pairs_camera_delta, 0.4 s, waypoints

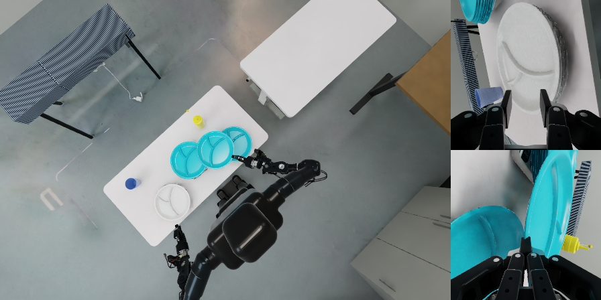R 56 45 1313, -77 -24 59, -53 -26 -81, 2. L -313 512 1282, -35 -68 64, 25 59 77, 35. Camera 1461, 0 -9 -100

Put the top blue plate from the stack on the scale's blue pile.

R: position x=-129 y=+29 z=-4 rotation rx=+0.5 ry=-2.4 rz=-7.8 grip=-2 | L: position x=+0 y=+0 z=+0 rotation rx=+0.3 ry=-0.1 rz=+0.2 grip=+1
